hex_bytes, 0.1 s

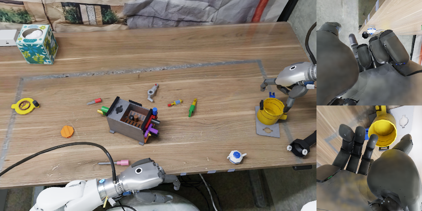R 411 748 515, -33 90 -29, -43 13 89, 89, tips -60 111 239, -57 223 238, -92 134 186, -105 129 163, -107 127 139. L 45 811 215, 63 77 -4, 55 -41 73, 21, tips -70 145 218, -68 177 218, -36 153 135, -15 153 131, 1 157 123. Camera 876, 0 84 55, 100 0 0

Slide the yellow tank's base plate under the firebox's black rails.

7C57F68107E976B75F0B4800800800800800800800800800800800800800800800800800800800800800C16800800800800800800800800800800800800800800800
